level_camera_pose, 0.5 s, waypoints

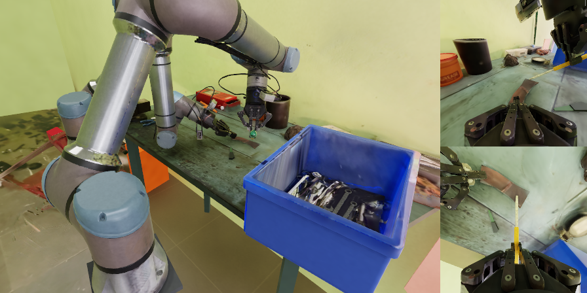R 125 404 830, -8 87 -49, 99 0 -15, 11. L 62 486 989, 85 53 -7, -9 0 -100, 0. Camera 503, 0 48 88, 100 -1 0
R531601457492587451599500485011 L515621497585553493491500400000

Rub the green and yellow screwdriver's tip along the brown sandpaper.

R532603457493588454598499481000 L515622497585553493491500400000
